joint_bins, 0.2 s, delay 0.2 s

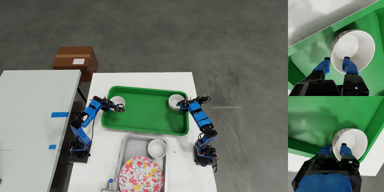R joints 68 2 -4 74 2, 240 -210 116, 28 14 -95, 87 39 31, 26. L joints -63 10 -4 70 3, 232 198 96, 24 -14 -96, 85 -45 27, 29. Camera -199 -33 934, 53 4 -85, 5 -100 -1

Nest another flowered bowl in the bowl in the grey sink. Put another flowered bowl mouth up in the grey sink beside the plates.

131 135 119 130 128 58 128 128 128 128 128 66
